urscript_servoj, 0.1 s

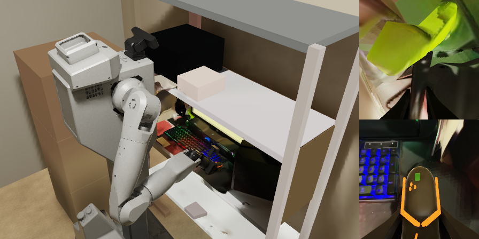R joints 35 -19 2 128 -26 -45 -17, 374 -256 70, 70 1 -71, 1 -100 0, 40. L joints 10 -6 16 -92 -89 44 83, 578 294 33, 27 -3 -96, -49 -87 -11, 20. Camera -569 -1244 1307, 49 67 -56, 81 -59 0
servoj([0.6090, -0.3347, 0.0324, 2.2295, -0.4607, -0.7892, -0.2998]) # right
rq_move(140) # right
servoj([0.1701, -0.1122, 0.2793, -1.6095, -1.5502, 0.7656, 1.4571]) # left
rq_move(199) # left

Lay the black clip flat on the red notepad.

servoj([0.6053, -0.3312, 0.0373, 2.2296, -0.4584, -0.7907, -0.3042]) # right
rq_move(160) # right
servoj([0.1700, -0.1114, 0.2779, -1.6141, -1.5535, 0.7669, 1.4605]) # left
rq_move(214) # left
